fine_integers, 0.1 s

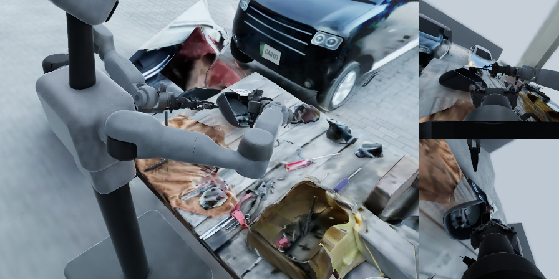R 678 -47 180, 44 83 -34, 34 19 92, 5. L 488 -34 205, 82 -55 -18, -43 -79 44, 89. Camera -279 -880 1029, 49 56 -66, 75 -66 0
67818,-4743,18001,8372,22978,17030,490,48774,-3401,20542,20123,-1245,14547,8880

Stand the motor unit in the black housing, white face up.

67884,-4477,17632,8200,22969,16974,0,48637,-3388,20322,20221,-1157,14400,8940
